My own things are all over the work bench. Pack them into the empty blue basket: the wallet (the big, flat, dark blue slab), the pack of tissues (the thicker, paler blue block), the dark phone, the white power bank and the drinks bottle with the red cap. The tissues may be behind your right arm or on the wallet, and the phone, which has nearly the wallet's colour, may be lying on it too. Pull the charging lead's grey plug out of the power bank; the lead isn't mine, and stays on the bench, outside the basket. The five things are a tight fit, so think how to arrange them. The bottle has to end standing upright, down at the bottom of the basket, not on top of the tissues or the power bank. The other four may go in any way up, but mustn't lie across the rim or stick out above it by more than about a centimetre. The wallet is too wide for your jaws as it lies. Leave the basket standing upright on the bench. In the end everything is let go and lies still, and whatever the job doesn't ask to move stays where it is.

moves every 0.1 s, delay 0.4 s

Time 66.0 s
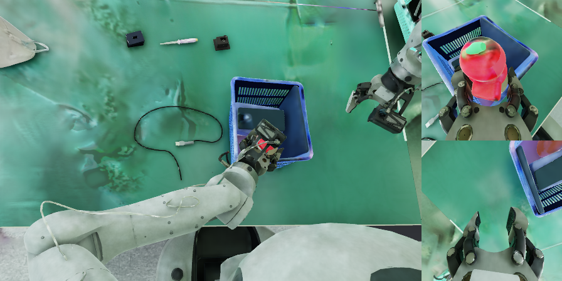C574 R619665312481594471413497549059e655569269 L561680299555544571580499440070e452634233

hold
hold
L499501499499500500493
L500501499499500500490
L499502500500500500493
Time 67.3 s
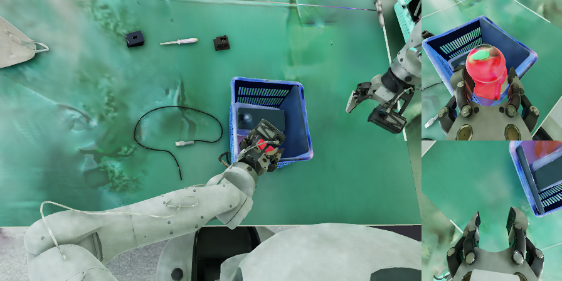C574 R619665312481594471413497549059e655569269 L561680299555544571580498440074e452635233

hold
hold
hold
L493495492
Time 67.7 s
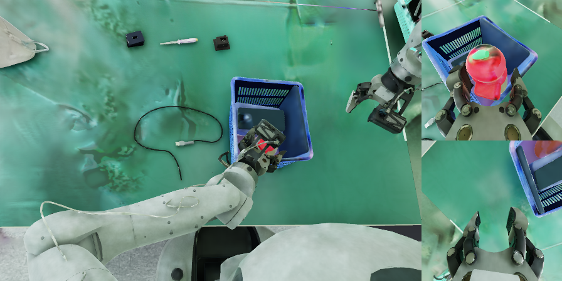C574 R619665312481594471413497549059e655569269 L561680299555544571580498440087e451634233

L487491484
L483488479
L482486477
L477486479500502500500
L473486481500504501500
L462486487501508502500
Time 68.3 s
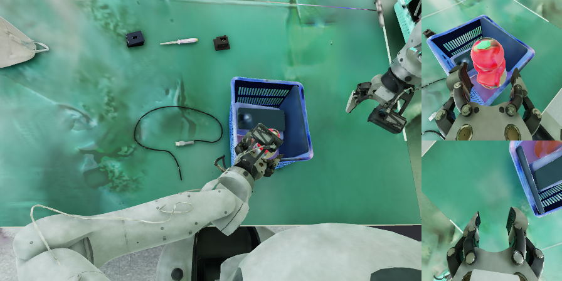C574 R619665312481594471413497549059e655569269 L559678296555544571580498440087e449633231

L455484491502512501500e461449476
L458488497502508502500e471456479
L469492499501505502500
L487496498500503501500
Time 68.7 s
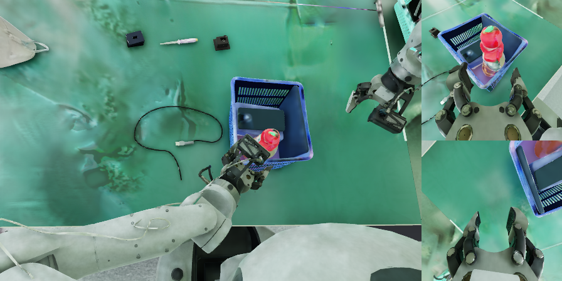C574 R619665312481594471413497549059e655569269 L548672286558544568576499435087e437623225

L495498502
L501498501
L500498501
L500498501
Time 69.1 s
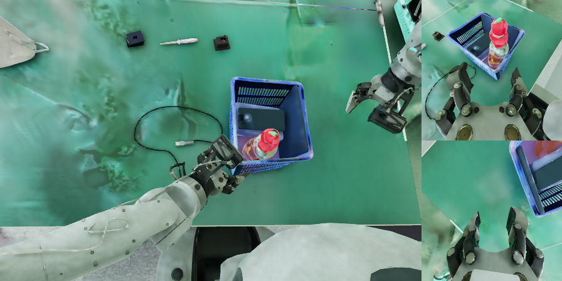C574 R619665312481594471413497549059e655569269 L534668284565544561568501427087e426607218

L500499502
hold
hold
hold
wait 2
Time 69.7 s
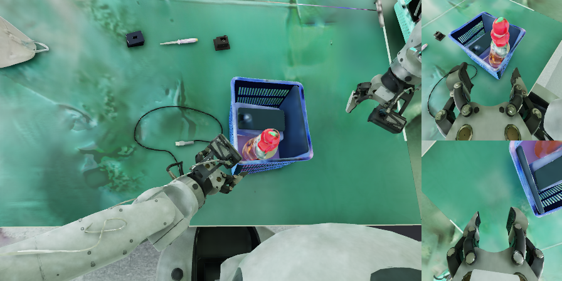C574 R619665312481594471413497549059e655569269 L534668284565545561568501427087e426606218

hold
hold
hold
hold
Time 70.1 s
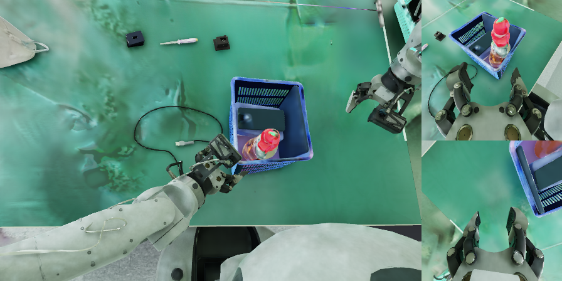C574 R619665312481594471413497549059e655569269 L534668284565545561568501427087e426606218

hold
hold
hold
hold
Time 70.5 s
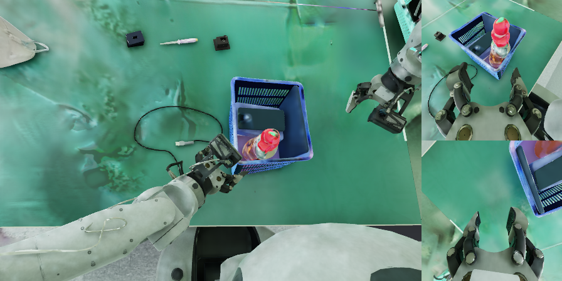C574 R619665312481594471413497549059e655569269 L534668284565545561568501427087e426606218

hold
hold
hold
hold
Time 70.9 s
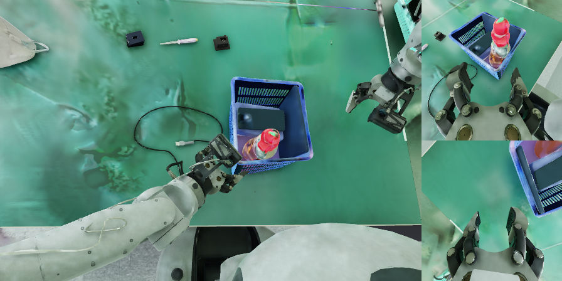C574 R619665312481594471413497549059e655569269 L534668284565545561568501427087e426606218

done
